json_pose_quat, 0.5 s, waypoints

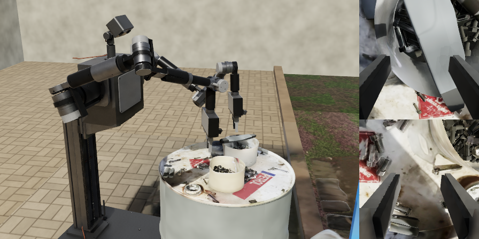R 519 -117 137, 0 0 -100, 46 -89 0, 31. L 585 109 154, 8 -6 -99, 38 -92 9, 44. Camera 945 -1680 856, -32 88 -34, 94 34 0
{"right": {"position": [0.519, -0.117, 0.137], "rotation": [0.002, 0.971, 0.239, 0.001], "gripper": 0.031}, "left": {"position": [0.585, 0.109, 0.154], "rotation": [0.039, 0.980, 0.193, 0.033], "gripper": 0.044}}

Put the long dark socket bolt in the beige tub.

{"right": {"position": [0.389, -0.066, 0.085], "rotation": [0.000, 0.932, 0.362, 0.003], "gripper": 0.032}, "left": {"position": [0.558, 0.148, 0.153], "rotation": [0.113, 0.972, -0.183, 0.096], "gripper": 0.043}}
